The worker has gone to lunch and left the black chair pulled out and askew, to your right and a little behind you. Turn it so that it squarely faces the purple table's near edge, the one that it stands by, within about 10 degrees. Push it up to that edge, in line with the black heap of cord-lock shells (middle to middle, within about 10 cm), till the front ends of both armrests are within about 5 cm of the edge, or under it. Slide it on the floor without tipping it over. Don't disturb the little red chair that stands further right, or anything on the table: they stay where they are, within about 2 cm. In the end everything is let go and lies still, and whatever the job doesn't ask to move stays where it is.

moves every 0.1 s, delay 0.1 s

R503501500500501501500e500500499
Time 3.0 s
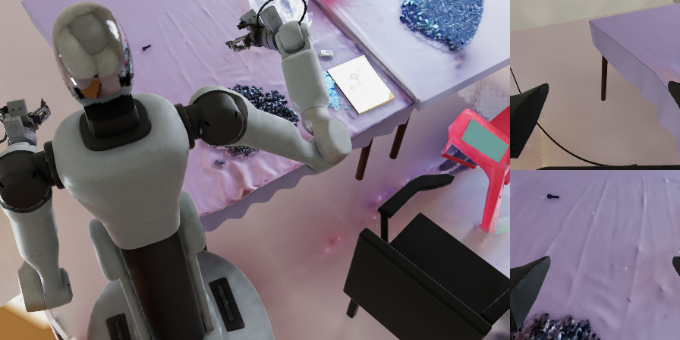C556 R488861625446556563574497567099e547829489 L332866563477529593597500524098e380860410

R511503501499504502500e501500494
R524508503498510504500e502500488
R537513503498515506500e503500482
R550520500496519506500e504499476
R565525496495523507500e505497472
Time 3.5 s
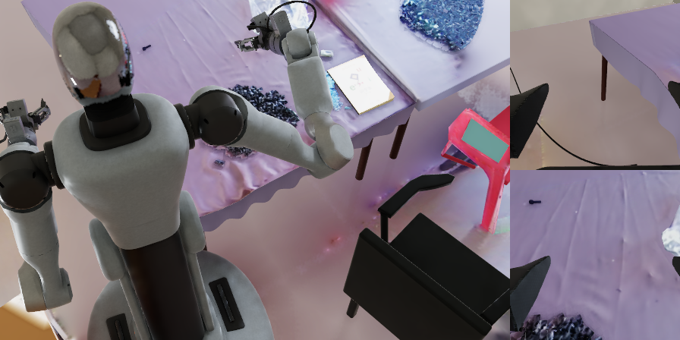C556 R501865626455554571586506551099e549828483 L332866563477529593597500524098e380860410

R579528490494526507500e506495467
R593534481492530506500e507492464
R604535470491533505500e507489462
R611537457490534504500e507486461
R616537443489535503500e507483461
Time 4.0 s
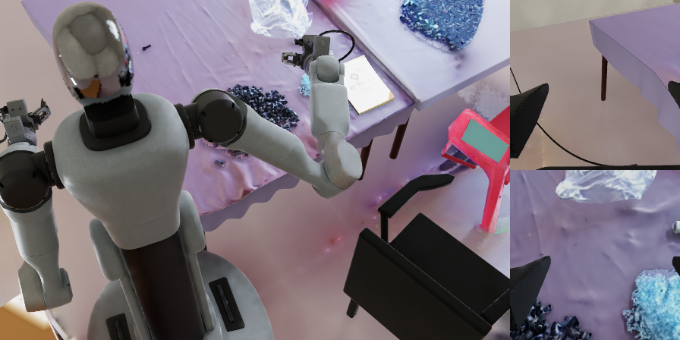C556 R549881615490561579598520496099e552824466 L332866563477529593597500524098e380860410

R617534429487535502500e507479462
R614528418486535501500e506477463
R606521410487534499500e505475466
R594514406487531499500e504473468
R581507406487528499500e504473472
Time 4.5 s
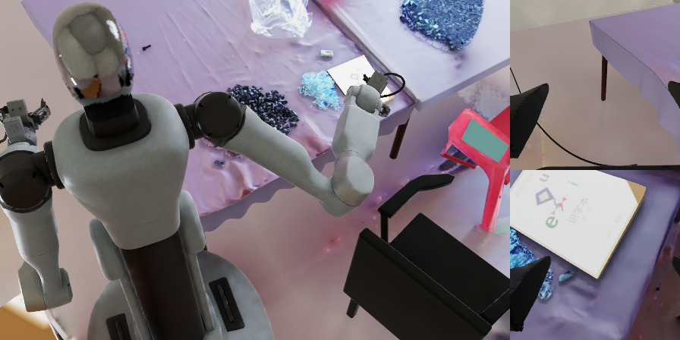C556 R600894578529576558579516441099e555814450 L332866563477529593597500524098e380860410

R569499413488525499500e503475477
R554495422490522499500e502478481
R541493435492518499500e501481485
R528493452494512499500e501485489
R517495472496507499500e501491494
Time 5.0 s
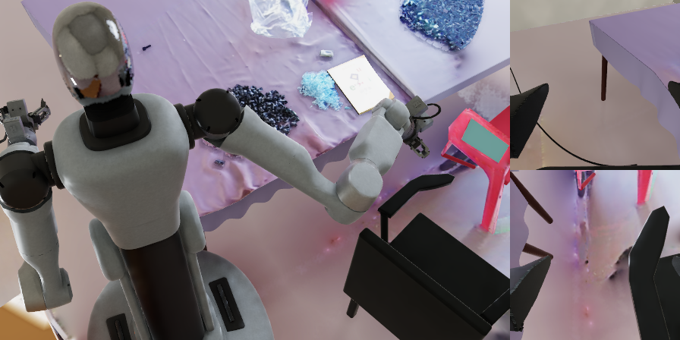C556 R629893537547584526548500412099e556803440 L332866563477529593597500524098e380860410

R508497488499503500500e500497498
R502499497
R501500498
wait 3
R504506498e500504502
R512523496501502500500e498514507
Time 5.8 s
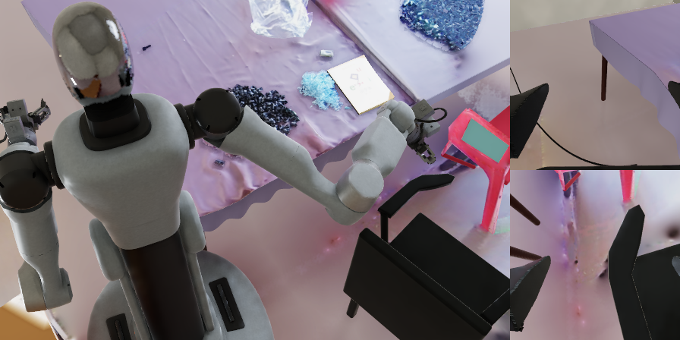C556 R632893534548584525546500411099e556804440 L332866563477529593597500524098e380860410

R518546492501504500500e495527514
R519565489501505500500e493535521
R514575489500503501500e491539526
R507576489e489538530
R501569492498499501500e489533530
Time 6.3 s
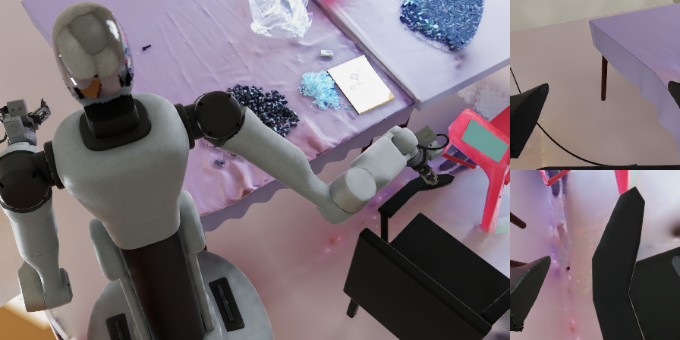C556 R639923531549583524543501410099e552817448 L332866563477529593597500524098e380860410

R496556495497498501500e491525526
R496535497e494515517
R499513500e498506508
R501501502
R501498503
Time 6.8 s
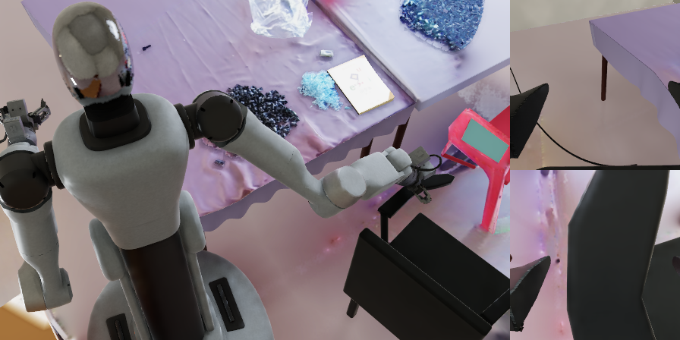C556 R638939528548585523544499410099e549825456 L332866563477529593597500524098e380860410

R501498503
R501498503
R501498503
R500499503
hold
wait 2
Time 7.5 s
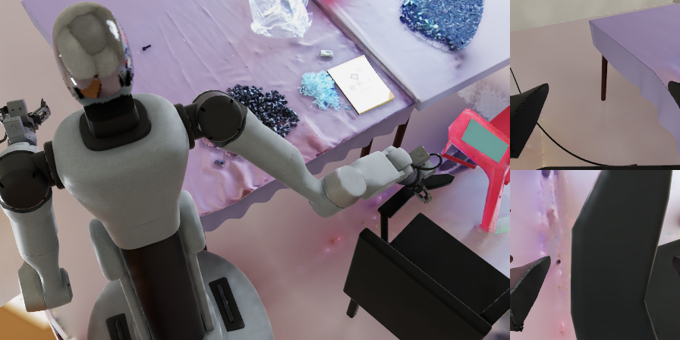C556 R638939529548585523544499410099e549825456 L332866563477529593597500524098e380860410

hold
R500500501500499500460
R499500501500499500460
R499500499500499500460
R499501498500500500460
R500501498500500500460
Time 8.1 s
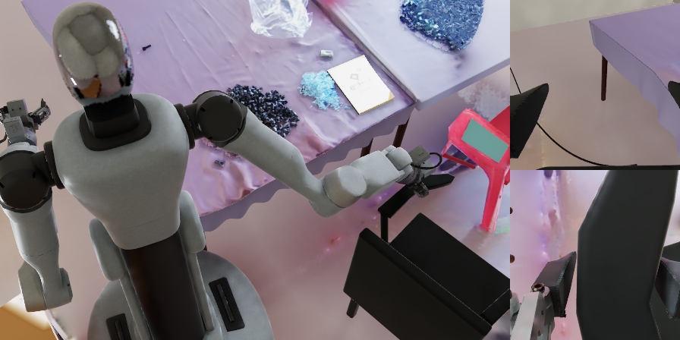C556 R638938530548584524545499411054e550825456 L332866563477529593597500524098e380860410

R498501501500500500460
R498501501500500500460
R497501501500499500460
R494500503
R491499504500498500490
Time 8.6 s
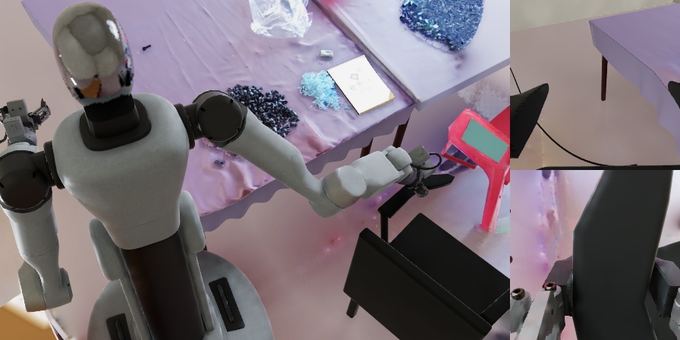C556 R638938529549584523545499411049e550825455 L332866563477529593597500524098e380860410

R485497508500496501490e504492493
R481496511501494501490e504490491
R477496514501492500490
R473496517501492499490
R470496520501492500490
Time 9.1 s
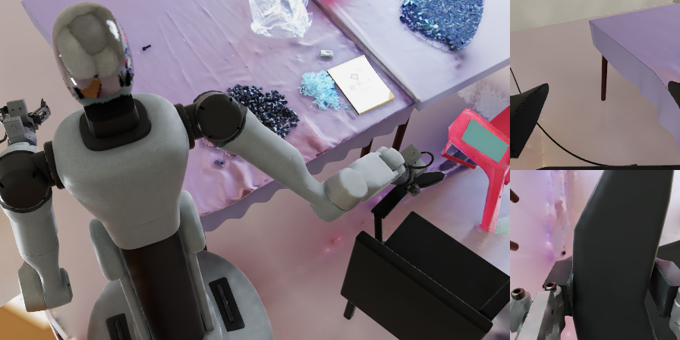C556 R629938531547584526552498415049e550822451 L332866563477529593597500524098e380860410

R468496521501491501490
R468495518502491500490
R468496516502492500490
R468496514501492500490
R467496514501492500490e502493492
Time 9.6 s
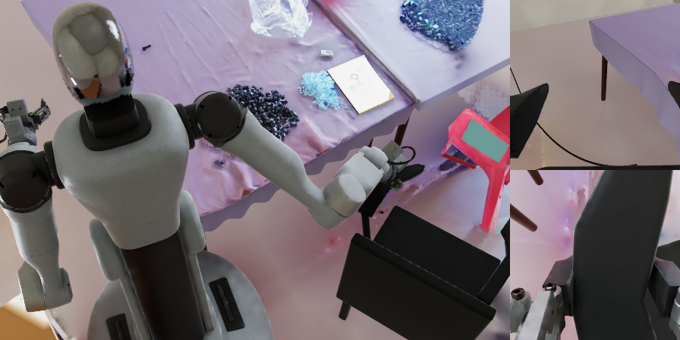C556 R616938536543585532562498422049e549821446 L332866563477529593597500524098e380860410

R468496512501492500490
R468496511501492501490
R467496509501492501490
R467496508502492500490
R466496508502492500490
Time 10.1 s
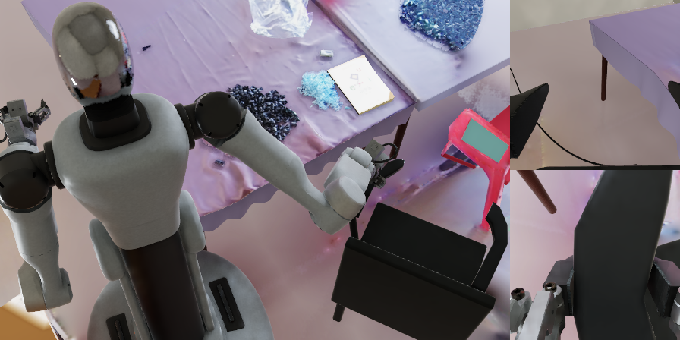C556 R600938538538585537573498431049e549818441 L332866563477529593597500524098e380860410

R466496507501492501490
R466496506501492501490
R466496504502492500490
R466496503502492500490
R466496502501492501490
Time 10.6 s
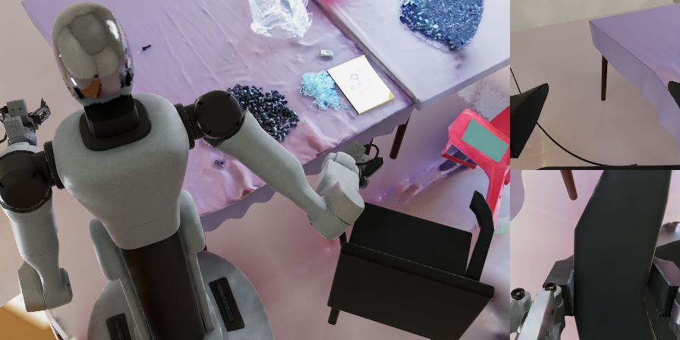C556 R586937537534585541580497440049e548816437 L332866563477529593597500524098e380860410

R466496501501492501490
R466496500501493501490
R467496499502493501490
R467496498502493501490
R479497500501495501490
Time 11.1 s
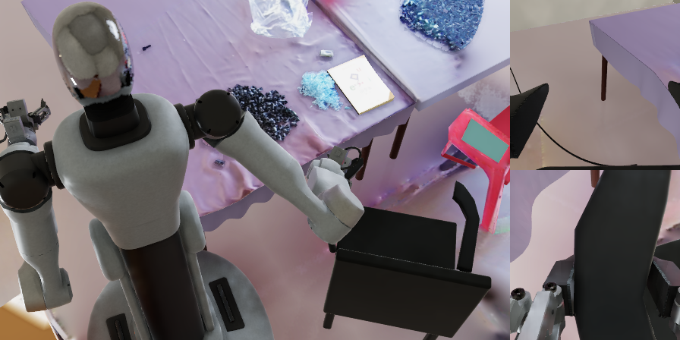C556 R570937534528585545587498451049e547812432 L332866563477529593597500524098e380860410

R480496500501495501490
R479496499501495500490
R478496499501495500490
R485496503502497501490
R489496502502498501490
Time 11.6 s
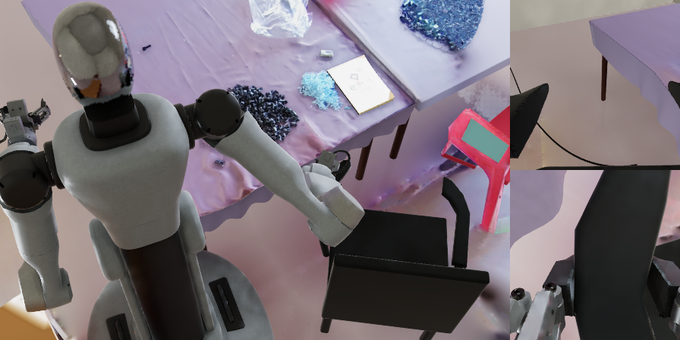C556 R563937531525585547590498457049e547810430 L332866563477529593597500524098e380860410

R488497502501497501490
R486497501501497501490
R488496502501497501490
R488496502502498501490
R489496503502498500490
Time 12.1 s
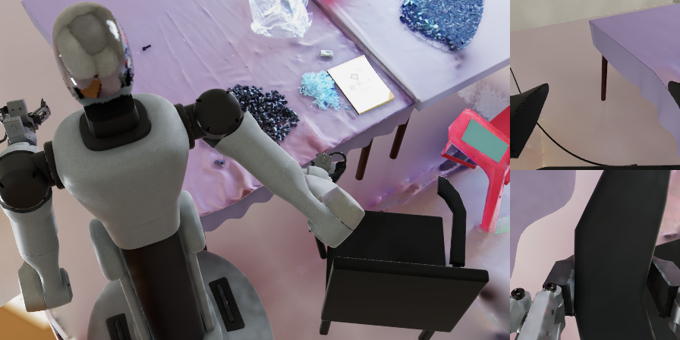C556 R560937529523585547591498459049e547809429 L332866563477529593597500524098e380860410

R488497503502497500490
R491497504
R494497504
R495497505
R495497505
